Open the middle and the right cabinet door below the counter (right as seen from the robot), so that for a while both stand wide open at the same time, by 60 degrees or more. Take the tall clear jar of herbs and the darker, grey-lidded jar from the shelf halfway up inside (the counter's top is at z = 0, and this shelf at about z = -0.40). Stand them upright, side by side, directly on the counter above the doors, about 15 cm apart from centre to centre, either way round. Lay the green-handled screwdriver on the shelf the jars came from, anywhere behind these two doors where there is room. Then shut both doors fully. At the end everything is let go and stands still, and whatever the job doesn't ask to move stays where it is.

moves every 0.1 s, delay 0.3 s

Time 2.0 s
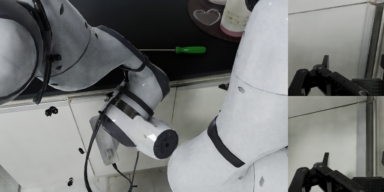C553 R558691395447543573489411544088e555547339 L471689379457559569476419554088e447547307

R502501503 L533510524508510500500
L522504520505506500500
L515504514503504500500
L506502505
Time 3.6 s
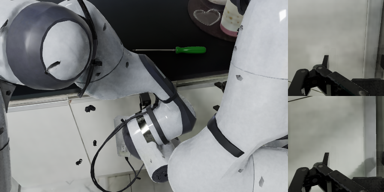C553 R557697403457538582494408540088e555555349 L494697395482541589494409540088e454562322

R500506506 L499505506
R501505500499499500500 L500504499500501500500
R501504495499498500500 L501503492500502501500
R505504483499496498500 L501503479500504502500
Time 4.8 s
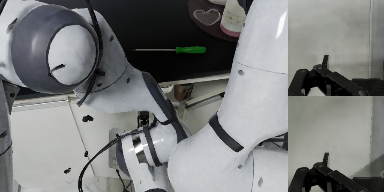C553 R561700393452539578484408537088e560557350 L493699383489539592505408539088e457560320

R503467478487501495478 L501468479484501497476
R496455486483500494460 L502458490480502497460
R493453492484499494463 L503458496481505496465
R485459504484499493460 L504465507483502497460
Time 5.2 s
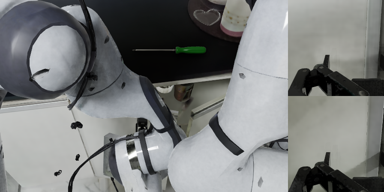C553 R564696385454546576481411542080e559552341 L493695374494547588505412547080e455553312

R481463516485500492460 L506467518485498498460
R473484532484501492460 L512482534486494500460
R470502540484501492464 L511496544487493501463
R478526533484501493474 L508521539487494503472
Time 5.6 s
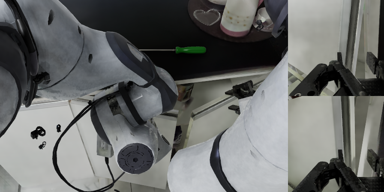C553 R561677385459565563472425560041e551534304 L495678374500568574502426568042e447539291

R488536522485502494483 L509535528487497502482
R500530502490503497493 L503532508489499503491
R504516495494504498500 L499521498492500503500
R508503488497505500500 L493507486495501503500
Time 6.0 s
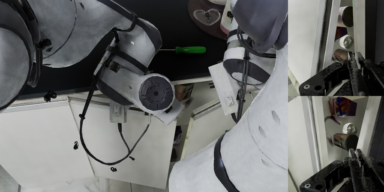C553 R551681397468582547465444575004e544534309 L499680389494580560497440580005e445543300

R508500484498504500500 L491501482496501503500
R513498481498505501500 L485498478496503503500
R516498477498506502500 L480498475496504503500
R525499471497508502500 L470501469495504503500
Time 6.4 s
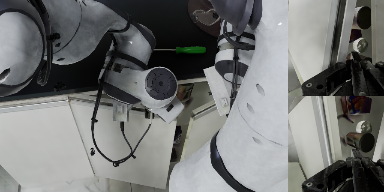C553 R553688395472587541468452581000e542536318 L498688388491586551500449586000e444547307

R530499468498509502500 L464501467495505504500
R536499467498510501500 L457500467495506504500
R539499468498512501500 L453499470495507505500
R543499472497512501500 L457500470496507504500
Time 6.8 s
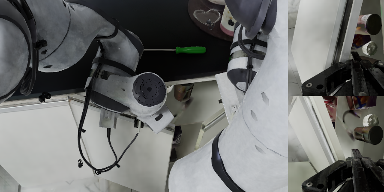C553 R561687386474588540477454586000e545534312 L489688378490588546507454589000e443543300

R544499474498512502500 L462500470496506504500
R543499477498512501500 L471500471497506504500
R543499479498511501500 L474499474497506504500
R538500484497510500500 L482499481497505502500
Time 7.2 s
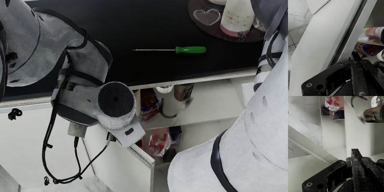C553 R578687373479589541493456590000e550534305 L472688366489590541519461590000e440538290

R534501487498509501500 L485499487498503501500
R524501492498506501500 L491500494
R517500495499504501500 L495500496
R510499498499503500500 L498500498
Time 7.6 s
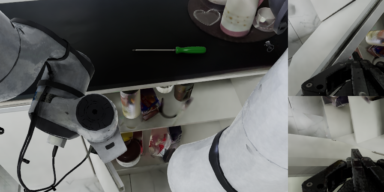C553 R595687365485590542507459591000e552534304 L463688356488591539527466590000e440535283

R505500499 L498499498
L498499498
L498500498
L498500499
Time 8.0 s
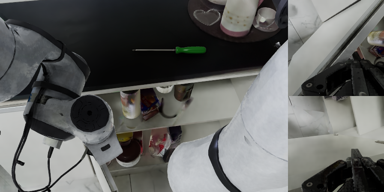C553 R602687363487590541512460591000e554534306 L462688355488592538528466590000e440535282

hold
hold
hold
hold
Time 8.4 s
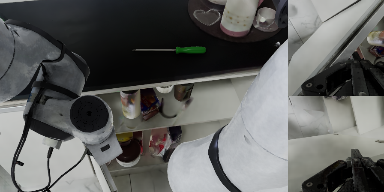C553 R602687363487590541513461591000e554534306 L461688355488592538528466590000e440535282

hold
R489502504 L499492500501501501500
R479504507 L498484500503501502500
R463516520501503505518 L489472500505499504500
R456525531502506511518 L482467500506499506500
R456535539504508514536 L458479503502499507500
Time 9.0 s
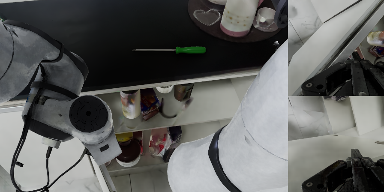C553 R600688364487590541513461591000e553535308 L461686355487591539529465589000e440535279

R459537541505510515527 L438494505499498507500
R462538541510511516540 L426503503497497506500
R465540540512511516531 L430497502500499506500
R469544541514513516540 L434490495502500507500
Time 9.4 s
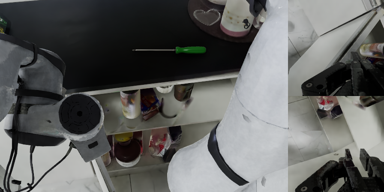C553 R581698377476586546529461588026e551540326 L448675356478587545531463587000e443533262

R468544542515514516536 L433489490502499507500
R468543543516516516530 L449492490501499504500
R470543543516518516521 L466494493500499503500
R472543544517520516512 L488497499
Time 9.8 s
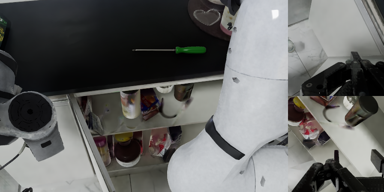C553 R566715393467569564554458573063e552557351 L418674355468584543532467589000e439532263

R474543545517522517500 L497499501
R477540545515523519500 L502500501
R479537547513523521500
R480532549509522522500e535562496
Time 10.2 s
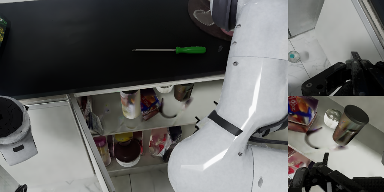C553 R553732411473544586580461545088e558584368 L405672352464583543533468589000e438532261

R479530549507521524500e535559489
R488520538504516518500
R494514524501511511500
R494504510499505505500e509510494
